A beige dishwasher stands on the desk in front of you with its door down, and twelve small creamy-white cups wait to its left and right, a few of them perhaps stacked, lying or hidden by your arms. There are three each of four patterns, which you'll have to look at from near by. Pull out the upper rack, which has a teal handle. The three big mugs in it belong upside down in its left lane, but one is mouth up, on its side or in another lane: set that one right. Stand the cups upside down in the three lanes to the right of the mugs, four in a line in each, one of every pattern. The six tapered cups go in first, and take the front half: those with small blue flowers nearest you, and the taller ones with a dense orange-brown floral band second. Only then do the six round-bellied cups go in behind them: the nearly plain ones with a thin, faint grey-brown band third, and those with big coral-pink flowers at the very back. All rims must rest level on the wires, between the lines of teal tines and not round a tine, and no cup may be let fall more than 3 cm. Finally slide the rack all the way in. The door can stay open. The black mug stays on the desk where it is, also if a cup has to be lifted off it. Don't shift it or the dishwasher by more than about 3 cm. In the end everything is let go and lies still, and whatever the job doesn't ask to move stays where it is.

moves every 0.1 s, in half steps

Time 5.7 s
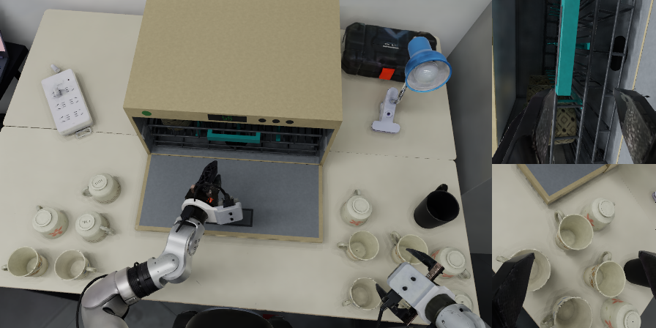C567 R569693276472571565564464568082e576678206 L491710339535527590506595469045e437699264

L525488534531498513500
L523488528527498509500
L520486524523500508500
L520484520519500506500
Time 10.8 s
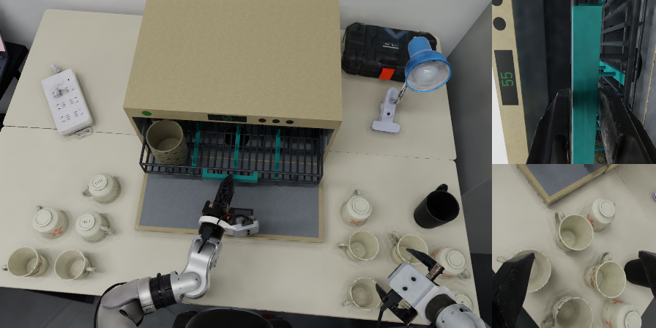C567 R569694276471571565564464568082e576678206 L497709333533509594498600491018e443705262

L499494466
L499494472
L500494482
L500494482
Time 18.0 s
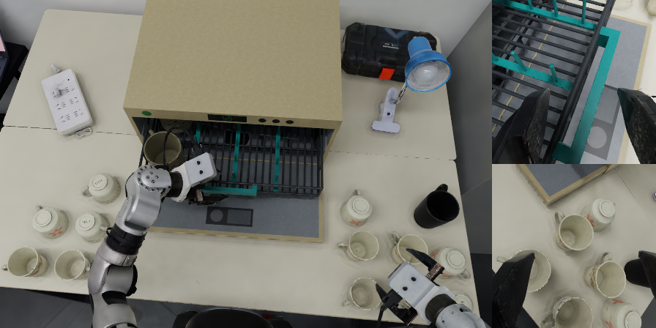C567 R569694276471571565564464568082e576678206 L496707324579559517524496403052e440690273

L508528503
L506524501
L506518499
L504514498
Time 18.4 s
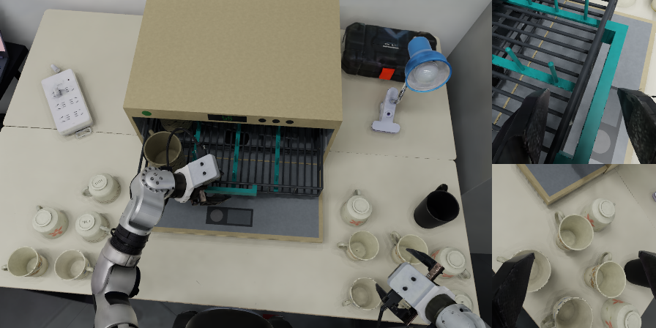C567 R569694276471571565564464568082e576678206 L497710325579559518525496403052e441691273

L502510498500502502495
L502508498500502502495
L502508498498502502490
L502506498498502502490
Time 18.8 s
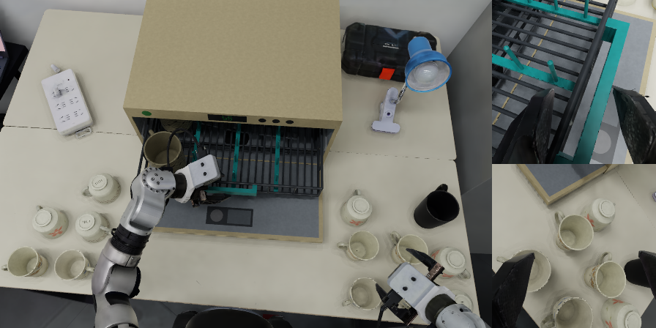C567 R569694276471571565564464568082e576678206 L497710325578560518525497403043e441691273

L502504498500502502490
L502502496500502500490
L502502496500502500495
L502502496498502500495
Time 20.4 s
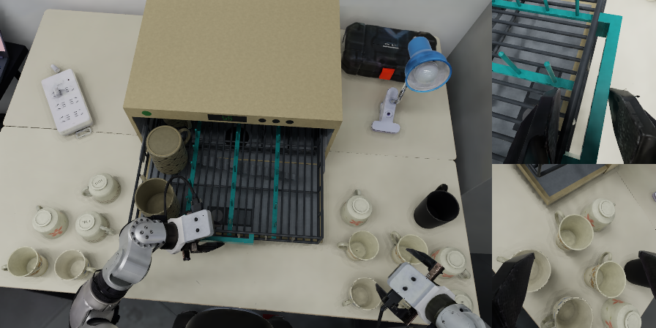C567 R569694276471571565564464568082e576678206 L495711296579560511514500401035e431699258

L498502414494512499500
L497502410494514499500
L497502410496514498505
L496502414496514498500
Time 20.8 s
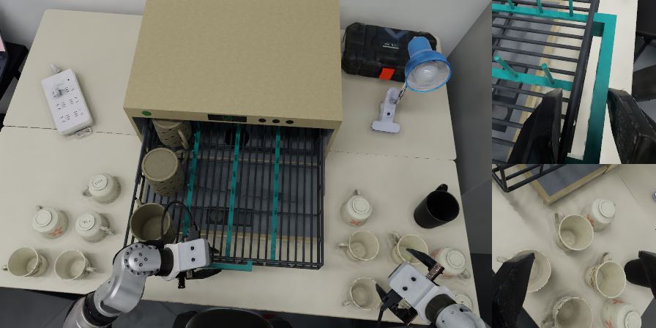C567 R569694276471571565564464568082e576678206 L494711282580560506508499400032e427701251

L496502420496514498500e478500460
L497502428496512500505e456466458
L498502438496512500500
L501500444494510499500
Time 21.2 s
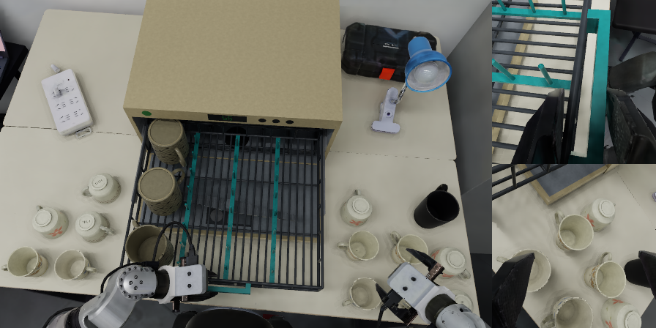C567 R569694276471571565564464568082e576678206 L492711271579561502502500400029e420695245

L504498453493508495505
L504498457494508497500
L505498465494506497500
L505500473494506497500
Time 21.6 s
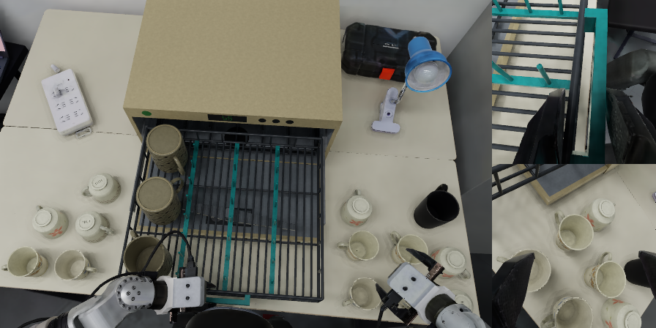C567 R569694276471571565564464568082e576678206 L492711266579562499499500400028e414683240

L506500477495504494500
L504500476495504494500
L503500470494506497500
L503500472494506497500
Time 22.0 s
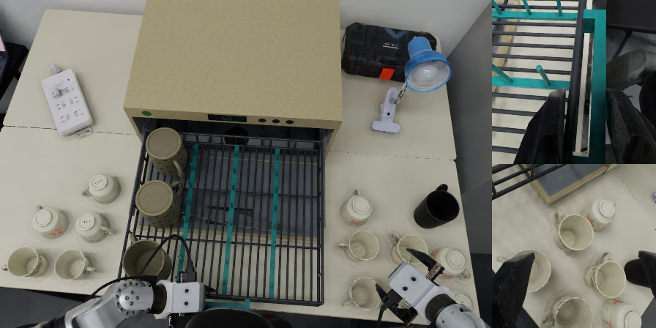C567 R569694276471571565564464568082e576678206 L492711264579561498497500400027e413677237

L504500474494506499505
L504500482494504499500e500472496
L504498484494504499500
L503500490494500497500
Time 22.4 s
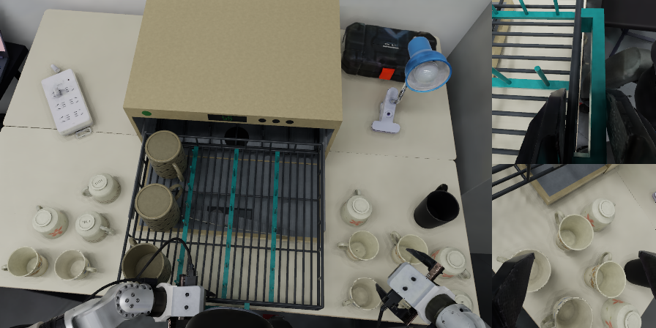C567 R569694276471571565564464568082e576678206 L492711262579561496495500400026e412672237

L503500490494500497500
L503500490496500496500
L503500490
L503500490
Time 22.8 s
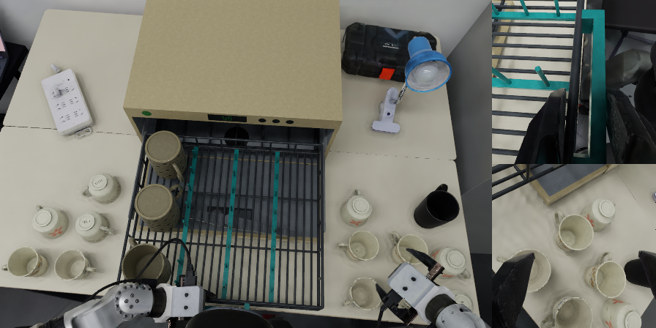C567 R569694276471571565564464568082e576678206 L492711262579561496496499400027e412672237

L503500490
L503500490
L503500490
L503500490
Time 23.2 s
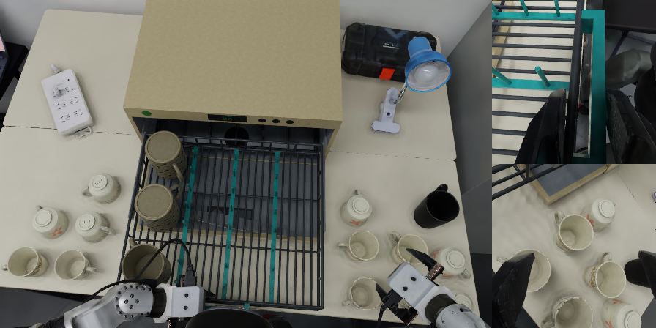C567 R569694276471571565564464568082e576678206 L492711262579561497496500400027e412671237

L503500490
L503500492
L503500492
L503500490496502498518
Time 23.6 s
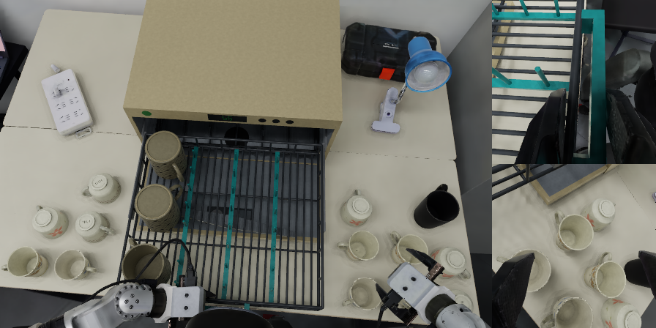C567 R569694276471571565564464568082e576678206 L492711262580560496495499400029e412671237

L503500492496502498518
L500502496496500500512
hold
hold
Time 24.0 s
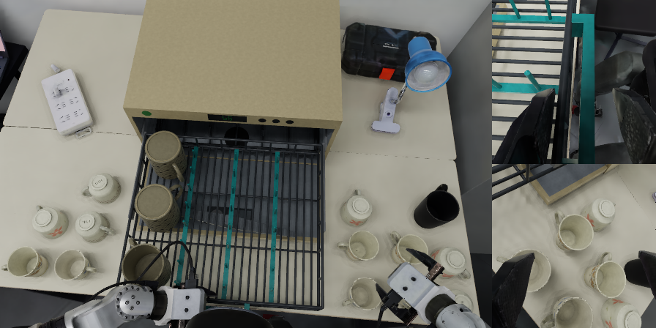C567 R569694276471571565564464568082e576678206 L493711260580560493494497400043e412670237

L498502504
L498502504
L498500504
hold
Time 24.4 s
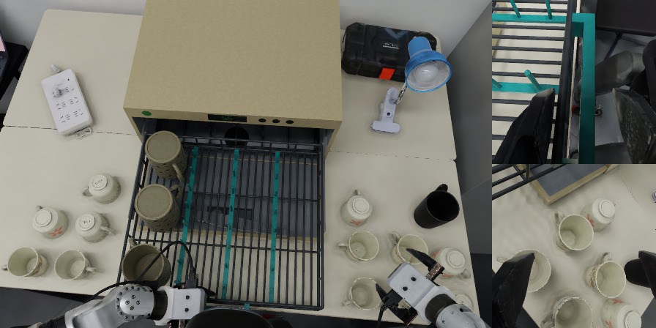C567 R569694276471571565564464568082e576678206 L493711260580560493494497400043e412670237

hold
hold
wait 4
L498496500
L496494500
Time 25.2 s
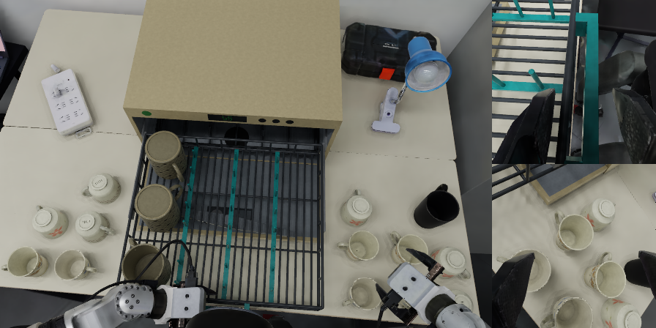C567 R569694276471571565564464568082e576678206 L492710261580560494495497400043e412670237

L492486499
L490480501
L486464501
L480454502
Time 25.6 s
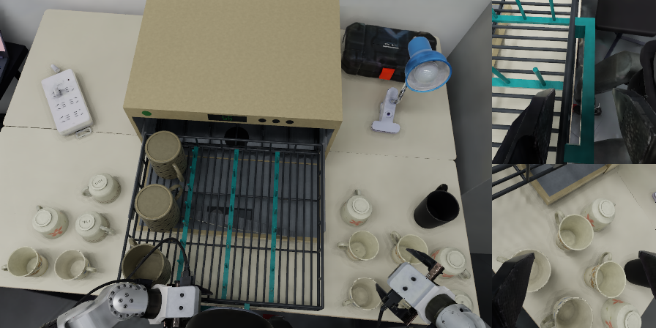C567 R569694276471571565564464568082e576678206 L490707261580560494495496400043e412671234

L476446504512506501539
L473446507521512506539e498500482
L473450511529518511526e499492490
L473454515533522513507
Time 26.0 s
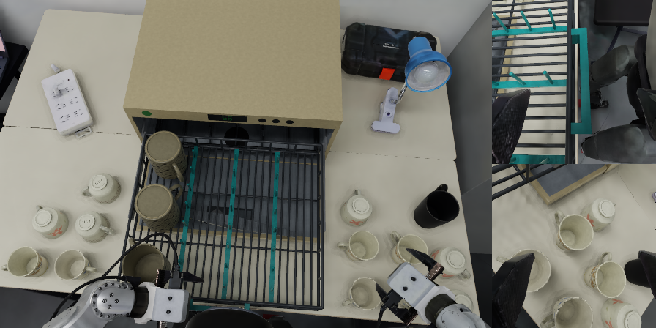C567 R569694276471571565564464568082e576678206 L486698260577564493486506401082e412671231

L474456521539524512500
L472462523540524514500
L470466523538524514500
L470468523536524517500
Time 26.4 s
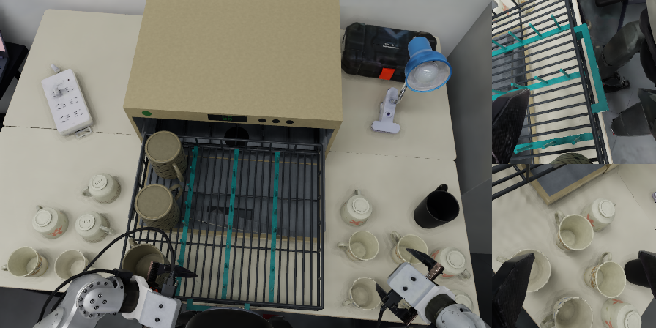C567 R569694276471571565564464568082e576678206 L481693262571571496469525408082e412671232

L470472523536526517500
L470474523536526517500
L468476523534526517500
L468478523534526519500e502482500
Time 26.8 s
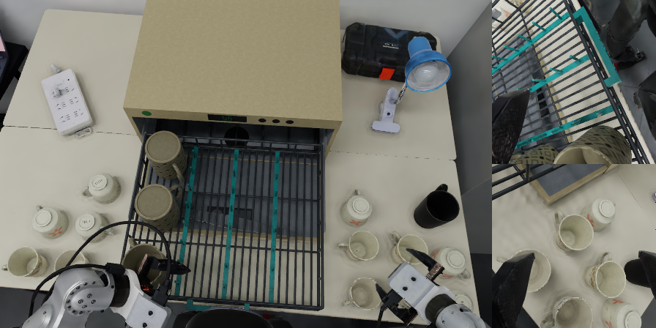C567 R569694276471571565564464568082e576678206 L476689265563578499451538421082e412670233

L468482523534526519500e502480498
L470482523534526519500
L470480523536528517500
L470484523534528519500
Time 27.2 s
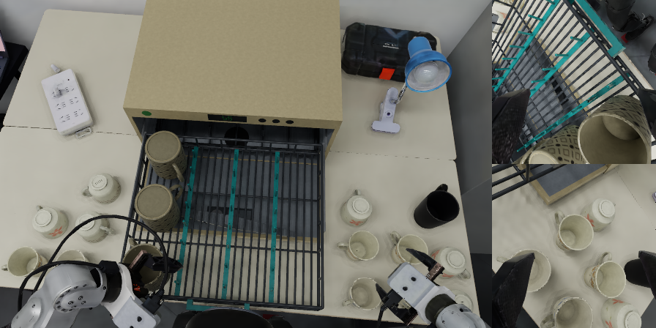C567 R569694276471571565564464568082e576678206 L471687268554584505435546440082e412667234

L470490521532528519500
L470494521530526519500
L470496519530526519500
L470498519530528519500e502484498
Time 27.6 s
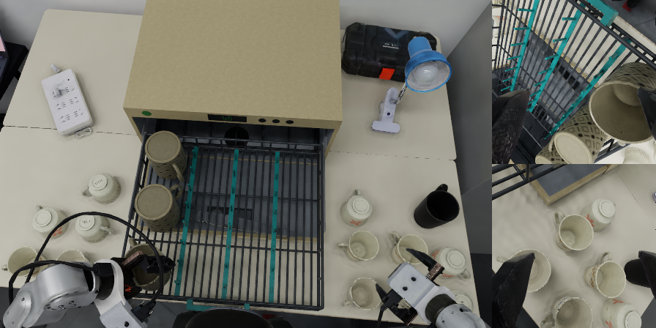C567 R569694276471571565564464568082e576678206 L465686271546588512421547461082e412666235

L469500517528528521500e502482496
L472498519532528521500
L476494518536530519500
L473500517532528519500
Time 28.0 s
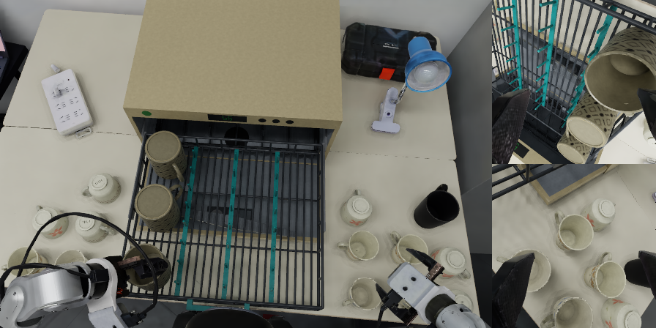C567 R569694276471571565564464568082e576678206 L460686275538590522410542484082e413665235

L473506513528528521500
L473510511528528521500
L475514508528528521500
L476518506528528521500e499498488
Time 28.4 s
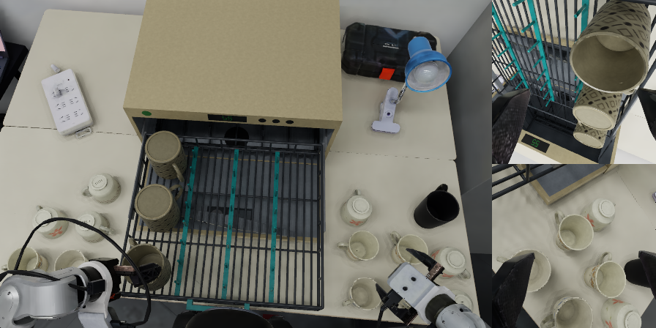C567 R569694276471571565564464568082e576678206 L456688277532590531405531507082e413665235

L478520504528528521500e498498484
L480516504532528523500
L484512504534528523500
L486520499528524521500
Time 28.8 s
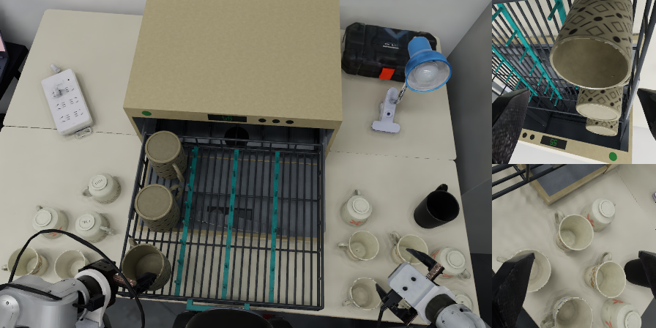C567 R569694276471571565564464568082e576678206 L452691278526587542405516527082e412667232

L488520497518518516500
L491520495513514515500
L493520495511512513500
L493520495511512513500e499510486
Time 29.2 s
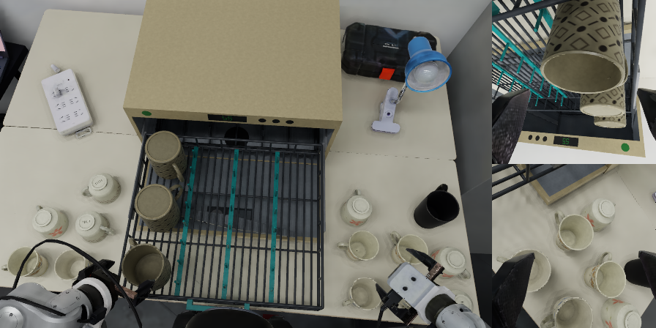C567 R569694276471571565564464568082e576678206 L451694277524584548407505537082e412670231

L494516497507508509500e499502486
L494512497507506509500
L496506498511506507500
L496506498507504505500
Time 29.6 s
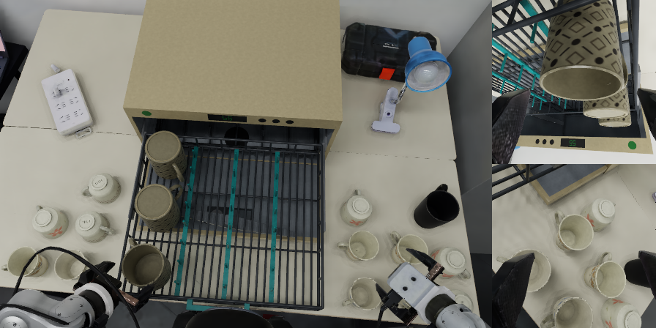C567 R569694276471571565564464568082e576678206 L450695277522583551409499541082e412671230

L496504500
L498504500
hold
hold
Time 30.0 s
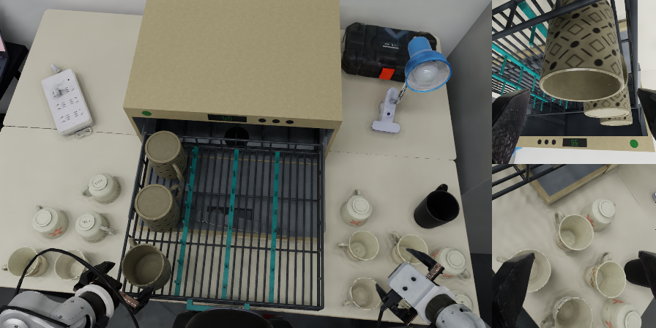C567 R569694276471571565564464568082e576678206 L450696277521583552409497542082e412671230

hold
hold
L503514508498490498500
L509526513498480500500
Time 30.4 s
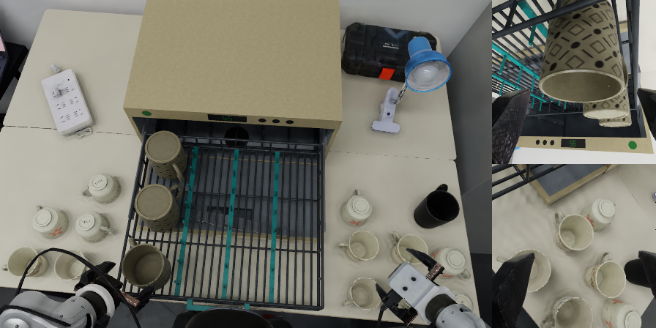C567 R569694276471571565564464568082e576678206 L451697277520583552408498539082e412672230

L514536521498482500500
L514536521498488500500
L510532519498492500500
L505524512
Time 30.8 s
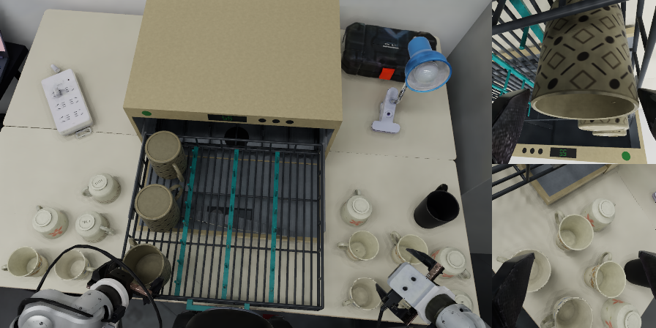C567 R569694276471571565564464568082e576678206 L453702280517584552405498533082e412673231

L505520510
L503516510
L505516510
L503516510
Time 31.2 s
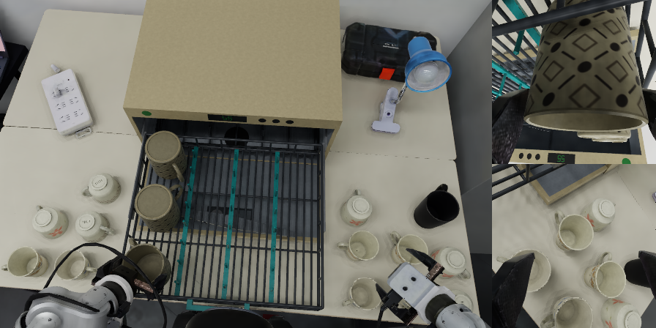C567 R569694276471571565564464568082e576678206 L453705282516584552405498532082e412673232

L503514508
L503514508
L503510506
L502506504
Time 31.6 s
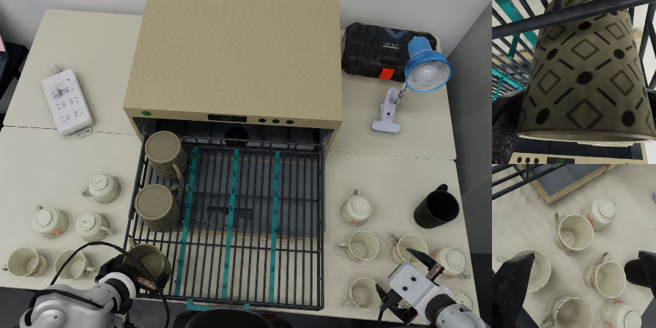C567 R569694276471571565564464568082e576678206 L454707283516584552405498532082e412674232

L502502502502500500482
L502500502502500500482
L502500502502500502487
L500500500500500500487
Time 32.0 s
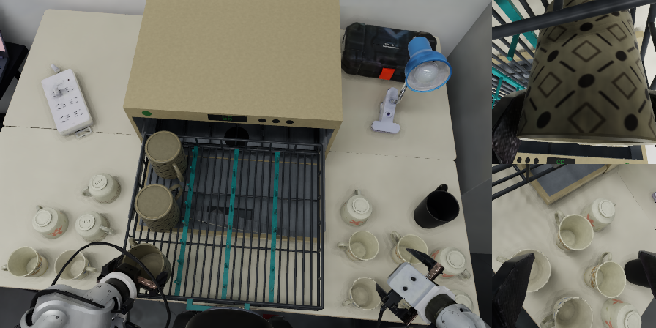C567 R569694276471571565564464568082e576678206 L454707283516584552405498532077e412674232

L500500500500500500487
hold
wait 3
R488492505501496506500 L500488500
R475486510503490510500 L500476500
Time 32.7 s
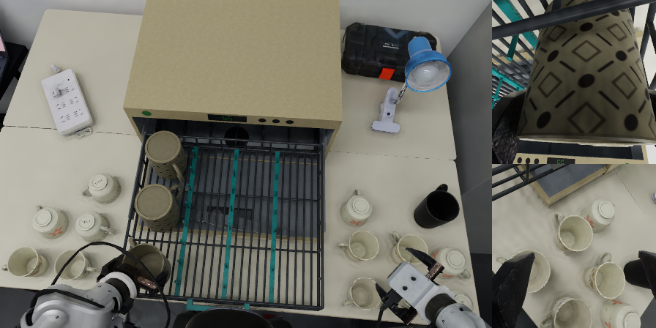C567 R568693277470570565564464568082e576678207 L454707283515584552405497532077e412673233

R455476516506484520500 L500452502
R444474519506480526500 L502432504
R434468522507476529500 L504418504503498492490
R430464523505474532500 L506412503503498486490
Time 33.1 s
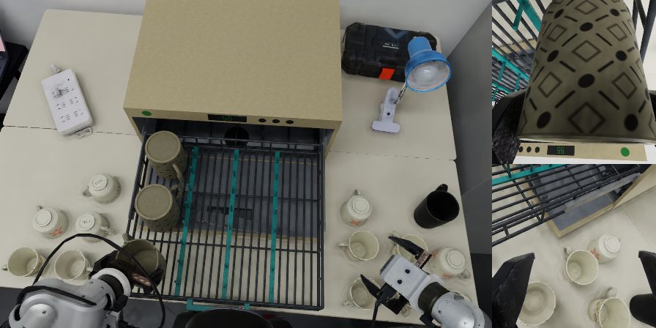C567 R559687281453561564559468574082e578678212 L453697283515584552405498532077e412667234

R449476515502482524500 L506436503503498486490
R449476515502480524500 L509452507500498474490
R443470517504478526500 L511462509498498462490
R451472515504482522500 L511468507499498468490
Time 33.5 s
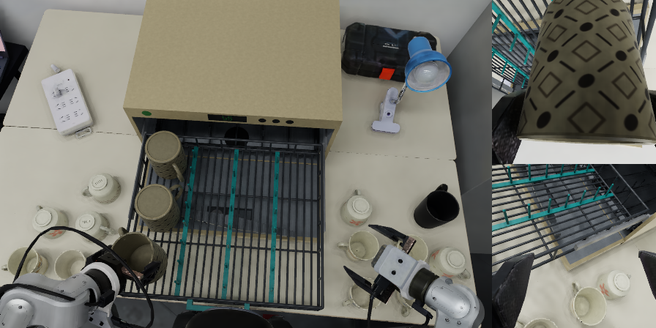C567 R550682284438552559554473580082e579677217 L454690284526582552405511530077e413666234

R449472513502480524500 L511468509501498466490
R441466518504478526500 L515464511500500462490
R451470515504480522500 L513468511501498466490
R449472513502480524500 L511468511499498466490
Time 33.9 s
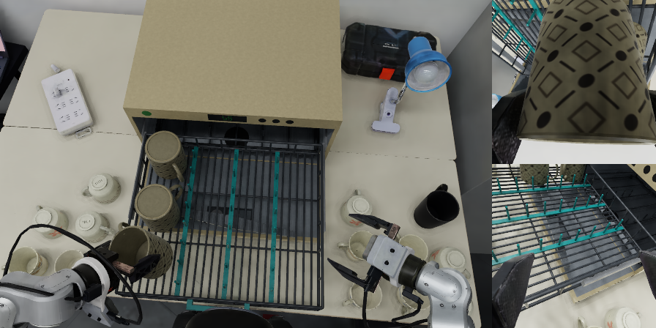C567 R542677286426542552547478585082e580676222 L457685286539576552408527530077e412668234

R443466515504478526500 L513464513498500462490
R451468515504480522500 L513466511499500466490
R449470515502480522500 L515466513499500464490
R443464517502478526500 L517464514498500460490
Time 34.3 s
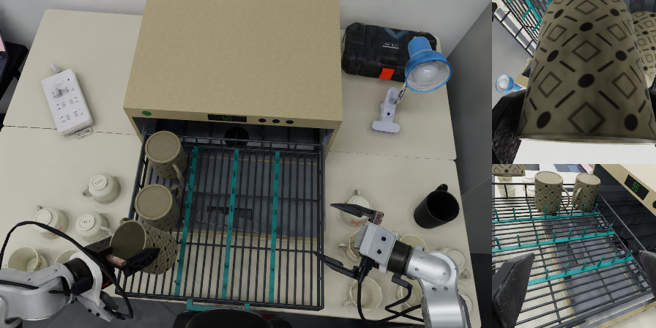C567 R534671289415530544539479590082e580674228 L459681288553568551415544529077e412669235

R451468513502480522500 L515464515499500464490
R451472515500480524500 L512464519499498466490
R445466517500478524500 L514460519498500462490
R449466515502482522500 L514462517501500466490
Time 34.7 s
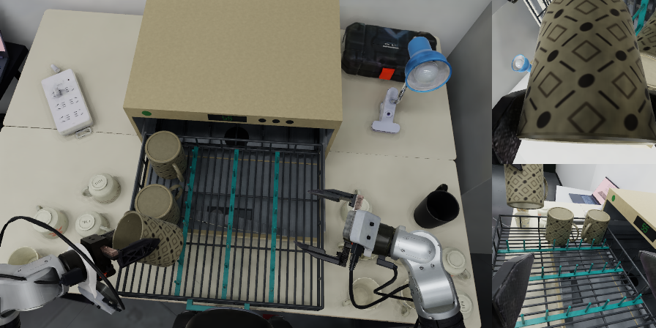C567 R525664292407517533530480593082e579674237 L462676290565558550425560528077e412670235

R449474517498482522500 L514462519499500464490
R443468517500480522500 L516460521498500462490
R447464517502480520500 L514460519499500464490
R448468519502482518500 L514460519499500464490
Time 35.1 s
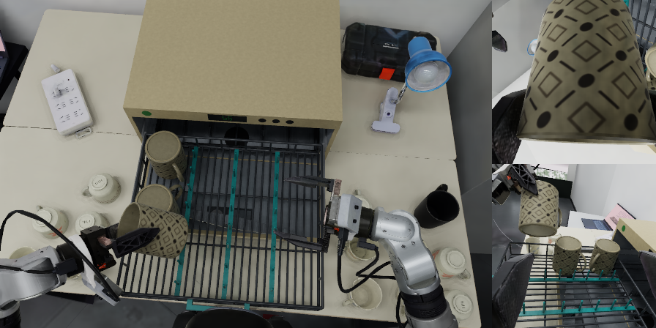C567 R516658295403504522521482596082e575676248 L465671293574546549437573527077e412671237

R444464521504480520500 L514458521500500460490
R446462519506482520500 L514458521500498462490
R446464521506482518500 L512458521501498464490
R442458520508482517500 L514456521500500462490
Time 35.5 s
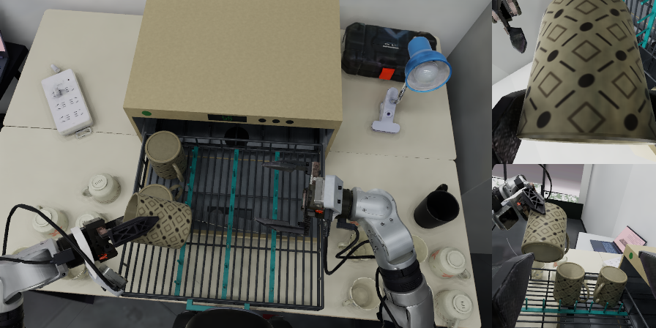C567 R507652299401490512513483598082e568678258 L467667296581533549451583525077e412672238

R440454520508480517500 L514454519500502462490
R440456520508480517500 L514452523500500458490
R436454520510480519500 L516448523500500454490e504514516
R451464515509486513500 L514452517500500462490
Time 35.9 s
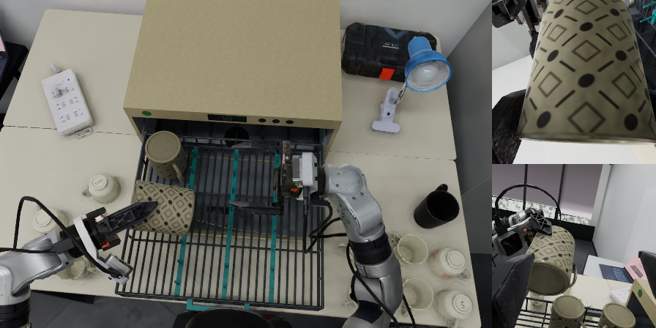C567 R497645304402478500504481598082e558678268 L470661300586516549469592524077e413673239

R465472509509490507500 L516452517500502460490
R470474505509492505500 L516448519500502456490
R474478498506492503500 L518438522499502446490
R484486496506494501500 L516438525499502446490
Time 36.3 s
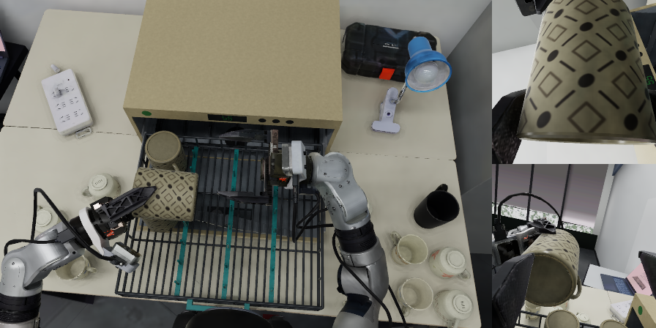C567 R493643306403474497502480598082e553677271 L473654304587497549491597522077e413676242

R491490491506496499500 L511454515500502462490
R489488487506496499500 L509458513501500464490
R489486487506496499500 L507460511499500466490
R489486487506496499500 L509452509501500464490
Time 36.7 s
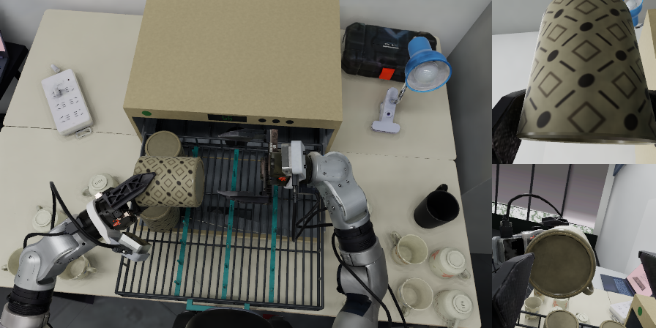C567 R493643306403474496502478598082e553677271 L475649308585482550509598519077e414678244

R491490491 L504460504502502474490
R495496492 L504466502502502478490
R498498496 L504464502504502478490
R498498498 L504460502504500474490
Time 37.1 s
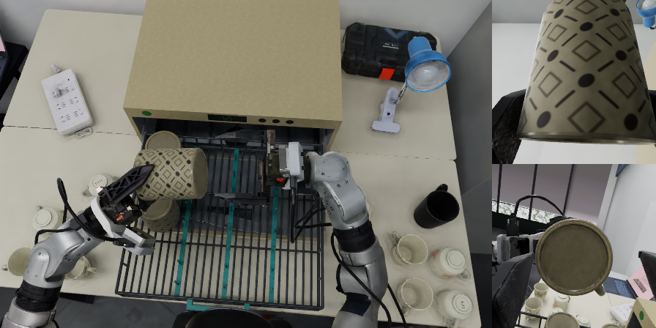C567 R492642305403475495501477597082e553676272 L476646310583474550519596518077e415679246

L504462502504500476490
L504464500504500478490
L502464500504502480490
L502470496504502484490
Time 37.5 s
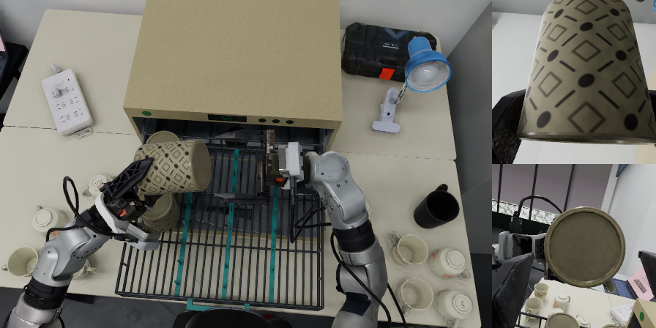C567 R492642305403475494501477597082e553676272 L477644311579467551528594517077e416681248

L499474494505502489490
L499476492505502491490
L499476490505502493490
L499476490507502493490
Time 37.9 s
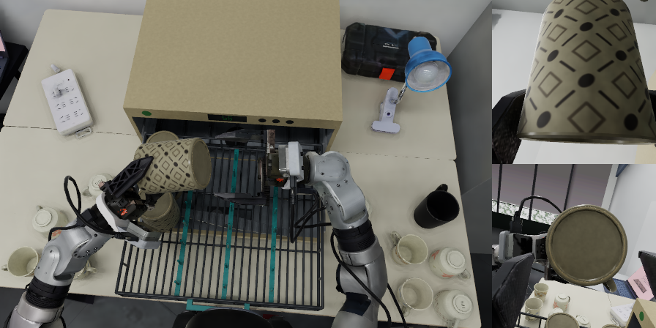C567 R492642305403475495501477597082e553676272 L477643311579466551530594517077e416681248

L499476490507502493490
L499478490506500495490
L499486494
L500492496
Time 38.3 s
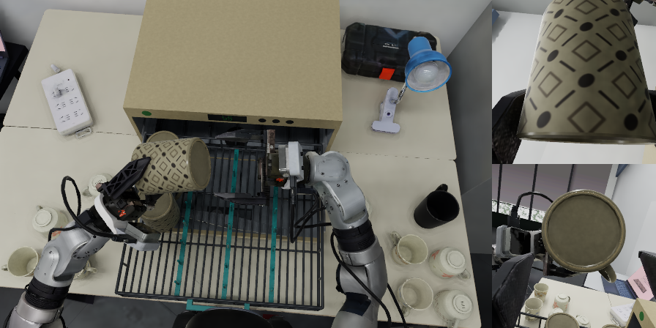C567 R492642305403475495501477597082e553676272 L477640310578463550532593519077e416681248

hold
hold
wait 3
R484498502500498498500
R466496503
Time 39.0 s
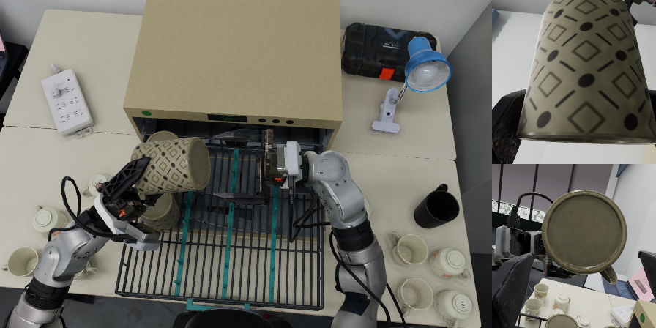C567 R490641305404475494500477597082e552676272 L477640310578463550532593519077e416681248

R454496502
R456498502498498498500
R462496502
R474498502
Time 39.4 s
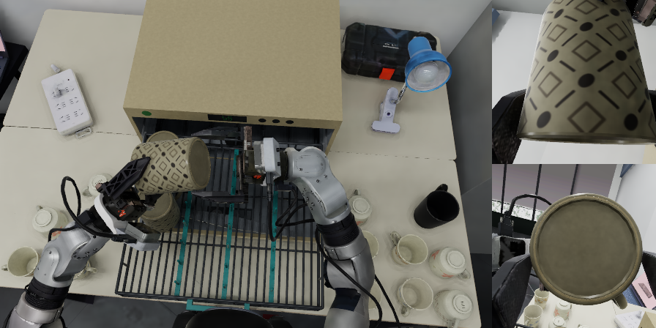C567 R483640305404475492498477597082e547674274 L477640310578463550532593519077e416681248

R482500502
R484500500
R482498498
R482496498
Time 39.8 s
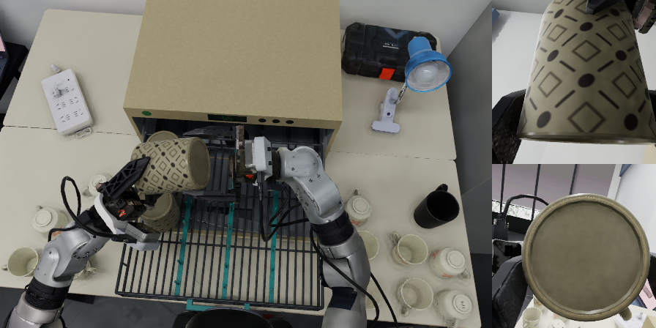C567 R480639305403475493499477597082e545674275 L477640310578463550532593519077e416681248

R488498499
R488500499
R488500501
R488500499
